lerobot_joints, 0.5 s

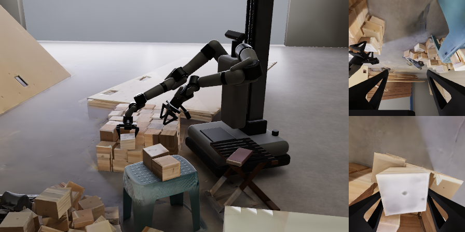R joints -46 1 -27 -34 -39 18 -63, 608 -130 208, 11 15 -98, 97 -21 8, 85. L joints -67 64 -71 -118 -73 -26 -41, 471 155 410, 60 -8 -80, 12 99 -1, 89. Camera 972 1779 1050, -31 -89 -34, -95 33 0
{"right_j1.pos": -46.2, "right_j2.pos": 1.2, "right_j3.pos": -26.8, "right_j4.pos": -34.3, "right_j5.pos": -38.7, "right_j6.pos": 18.4, "right_j7.pos": -62.7, "right_grip.pos": 95, "left_j1.pos": -66.6, "left_j2.pos": 64.2, "left_j3.pos": -70.6, "left_j4.pos": -118.1, "left_j5.pos": -72.9, "left_j6.pos": -26.4, "left_j7.pos": -40.6, "left_grip.pos": 99}

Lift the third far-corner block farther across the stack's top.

{"right_j1.pos": -52.8, "right_j2.pos": 2.9, "right_j3.pos": -40.0, "right_j4.pos": -33.0, "right_j5.pos": -23.4, "right_j6.pos": 21.2, "right_j7.pos": -61.2, "right_grip.pos": 50, "left_j1.pos": -66.6, "left_j2.pos": 64.2, "left_j3.pos": -70.6, "left_j4.pos": -118.1, "left_j5.pos": -72.9, "left_j6.pos": -26.4, "left_j7.pos": -40.6, "left_grip.pos": 99}
